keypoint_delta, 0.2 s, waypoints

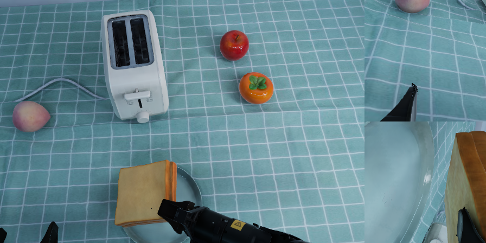R -32 574 94, -83 38 41, -41 -91 3, 24. L -284 582 53, 2 43 90, 98 -21 8, 100. Camera 682, 0 90 43, 100 0 0

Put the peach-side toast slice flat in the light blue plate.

R504506495497494501501503500
